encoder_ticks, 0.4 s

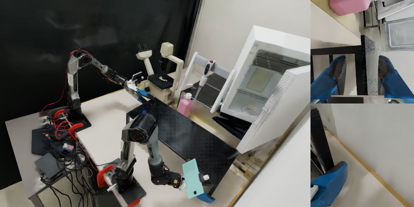R joints -63 96 -14 -25 -56 144, 270 -587 51, 71 -62 -34, -66 -75 -1, 61. L joints 0 101 -49 76 -61 15, 386 1 152, 41 -87 -26, -3 -30 95, 61. Camera -272 -663 862, 58 54 -61, 74 -66 12
1330,3142,1885,1760,1414,3690,61,2045,3198,1495,2915,1357,2215,61

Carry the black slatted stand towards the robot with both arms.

1325,3139,1888,1765,1440,3686,62,2047,3197,1501,2921,1362,2175,63
